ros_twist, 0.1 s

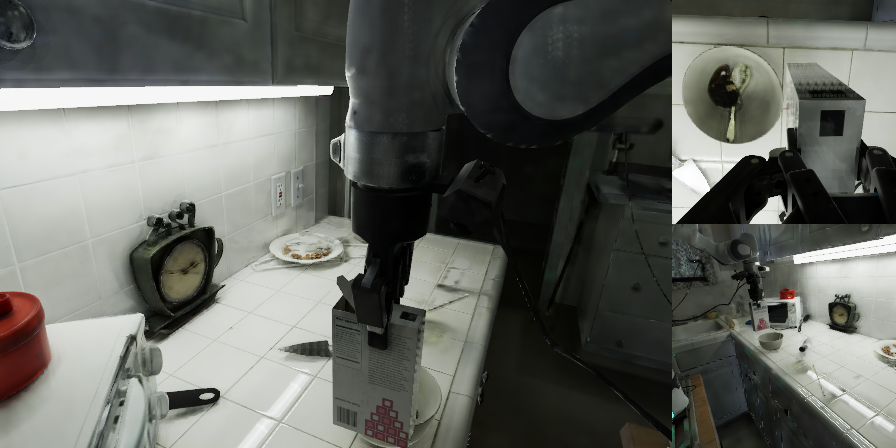R 502 168 234, -2 -3 -100, -6 100 -3, 37. Camera 382 536 492, 42 -84 -34, -89 -45 2

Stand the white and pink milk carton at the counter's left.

twist: {linear: {x: -0.007, y: 0.048, z: -0.122}, angular: {x: -0.01, y: 0.00, z: -0.05}}
gripper: {position: 0.001}
